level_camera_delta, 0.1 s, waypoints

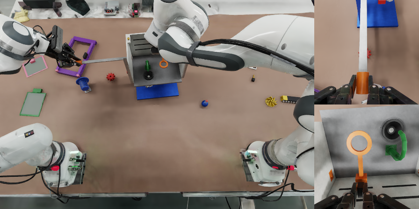R 22 638 534, -2 96 28, -100 0 -8, 12. L -421 721 504, 48 87 7, 13 1 -99, 22. Camera 935, -1 94 35, 100 1 0

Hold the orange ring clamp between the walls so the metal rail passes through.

R493538521499497499489 L500500500499500501478
